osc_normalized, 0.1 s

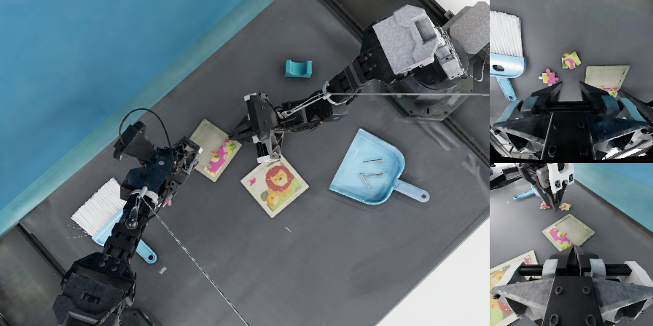R 189 -42 16, 43 73 -52, 86 -50 1, 0. L 202 110 32, 1 -3 -100, 22 -98 3, 36. Camera -37 123 1396, 12 -10 -99, -67 -74 0

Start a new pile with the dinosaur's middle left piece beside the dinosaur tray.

[0.002, 0.001, 0.002, 0.000, 0.000, 0.000, 1.00, 0.001, -0.067, -0.004, -0.002, 0.003, -0.003, 0.29]
